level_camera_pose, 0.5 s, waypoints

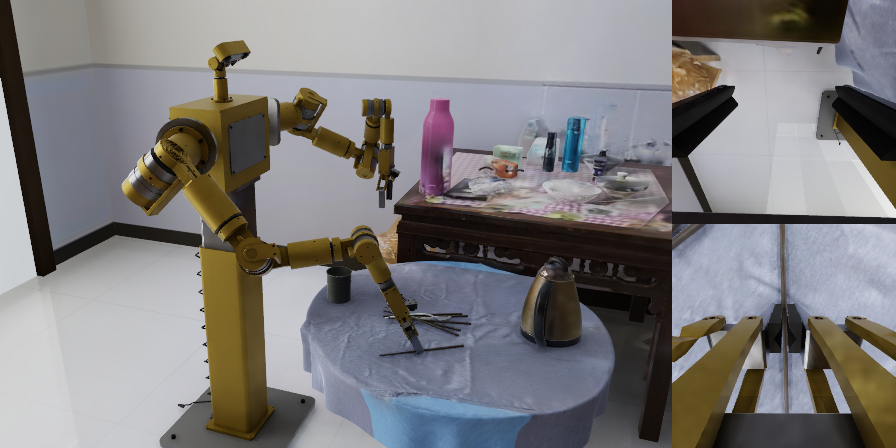R 227 902 1478, 43 90 8, 19 0 -98, 5. L 191 738 2237, 1 100 0, -33 0 -94, 91. Camera 920, 0 34 94, 100 0 0
R557725620543590508519500402005 L548684809501600500467500406091

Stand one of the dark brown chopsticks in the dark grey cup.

R556718620542590509518501402000 L548684809501600500466500406091
